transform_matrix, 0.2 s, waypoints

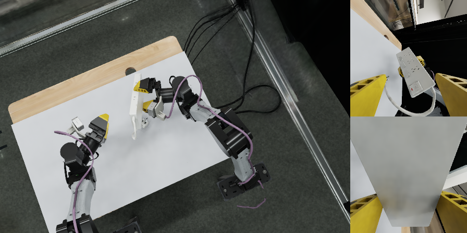R 458 -34 138, 38 92 -11, 50 -11 86, 86. L 416 111 177, 60 -78 -20, 3 -23 97, 94. Camera 125 -34 1295, 18 -8 -98, -42 -91 0
right matrix: -0.779 0.501 0.376 0.458 0.377 -0.106 0.920 -0.034 0.501 0.859 -0.106 0.138; gripper: 0.086
left matrix: 0.801 0.025 0.599 0.416 0.587 -0.231 -0.776 0.111 0.119 0.973 -0.200 0.177; gripper: 0.094

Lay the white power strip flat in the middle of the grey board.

right matrix: -0.966 0.200 0.166 0.468 0.163 -0.032 0.986 -0.019 0.202 0.979 -0.002 0.174; gripper: 0.045
left matrix: 0.865 -0.011 0.502 0.431 0.499 -0.093 -0.861 0.082 0.057 0.996 -0.075 0.185
